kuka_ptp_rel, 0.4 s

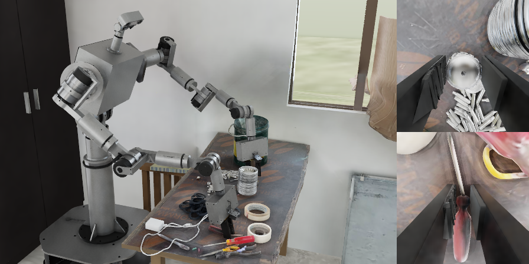R joints 166 -77 -66 -40 -1 79 11, 588 -319 17, 21 3 -98, -20 -98 -7, 16. L joints -4 92 -42 -21 -49 70 -2, 578 128 53, 14 -12 -98, -64 -77 0, 40. Camera 959 -1682 928, -32 88 -34, 94 34 0

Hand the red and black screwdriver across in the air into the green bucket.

R: PTP_REL {A1 0.00, A2 -0.59, A3 1.58, A4 0.13, A5 -1.33, A6 -0.23, A7 -0.57}
R: GRIP(0.0)
L: GRIP(29.7)
